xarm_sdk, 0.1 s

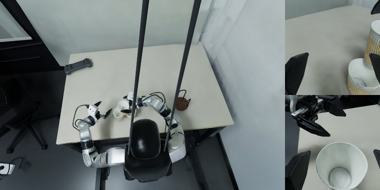R 303 108 186, 17 91 -37, 98 -19 -2, 82. L 317 221 160, 76 -62 -20, -63 -77 1, 81. Camera -131 16 1049, 49 -2 -87, -8 -100 -2
right.set_servo_cartesian([303.1, 108.3, 186.4, -176.7, -68.0, 76.1])
right.set_gripper_position(844)
left.set_servo_cartesian([316.6, 220.7, 159.5, 177.3, -78.3, -36.8])
left.set_gripper_position(843)

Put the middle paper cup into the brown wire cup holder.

right.set_servo_cartesian([304.9, 114.0, 171.4, -177.1, -67.8, 76.3])
right.set_gripper_position(850)
left.set_servo_cartesian([316.5, 220.4, 159.5, 177.2, -78.4, -36.7])
left.set_gripper_position(848)
